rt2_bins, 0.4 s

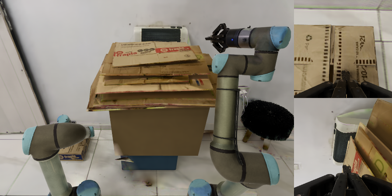R 328 -307 947, 80 54 -26, -21 -14 -97, 1. L 472 536 102, 30 0 -95, -1 -100 0, 0. Camera -564 1 1213, 83 -1 -56, -1 -100 1

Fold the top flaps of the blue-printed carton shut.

0 128 128 128 128 128 128 255 124 130 141 128 128 128 254
